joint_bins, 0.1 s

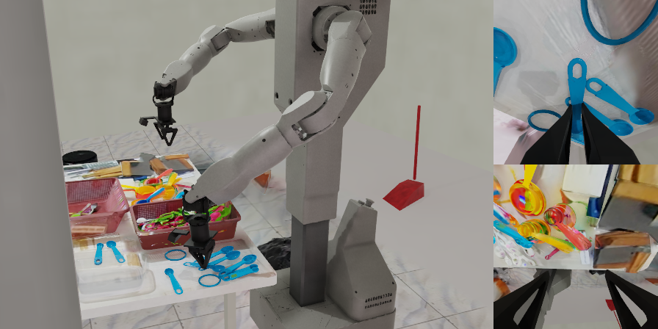R joints -62 -63 88 99 -140 -47 -60, 518 -318 191, 0 0 -100, 0 -100 0, 89. L joints 57 46 -93 -56 34 48 42, 596 415 17, -9 2 -100, -69 -72 5, 14. Torso joints -182. Base. Head 9 54. Camera 1038 1841 884, -35 -87 -34, -93 38 0

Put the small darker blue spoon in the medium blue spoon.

128 128 128 128 128 128 128 255 128 128 128 127 128 128 127 17 128 128 128 128 128 128
